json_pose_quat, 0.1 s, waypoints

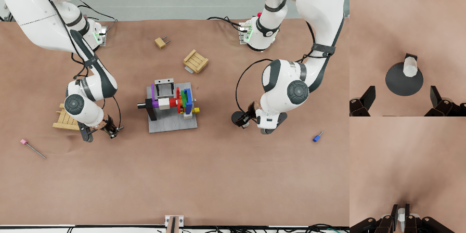R 562 -296 18, -2 6 -100, -89 -45 -1, 15. L 522 341 94, -13 -12 -98, 65 -76 0, 89. Camera 827 30 932, -34 -2 -94, 0 100 -2
{"right": {"position": [0.562, -0.296, 0.018], "rotation": [0.019, -0.852, 0.523, 0.024], "gripper": 0.015}, "left": {"position": [0.522, 0.341, 0.094], "rotation": [0.033, 0.934, 0.346, -0.082], "gripper": 0.089}}

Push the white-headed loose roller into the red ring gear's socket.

{"right": {"rotation": [0.014, -0.853, 0.521, 0.024], "gripper": 0.000}, "left": {"position": [0.522, 0.341, 0.095], "rotation": [0.034, 0.934, 0.346, -0.083], "gripper": 0.088}}
